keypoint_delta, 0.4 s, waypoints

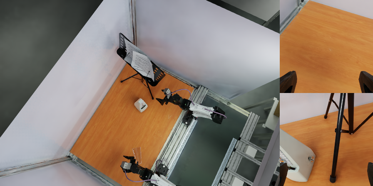R 172 1549 382, -82 37 44, 54 23 81, 92. L -135 1569 -161, -81 48 33, 29 -16 94, 76. Camera 1734, 0 97 25, 100 0 0

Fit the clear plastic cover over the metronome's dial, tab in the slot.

L508484493601585495541548534
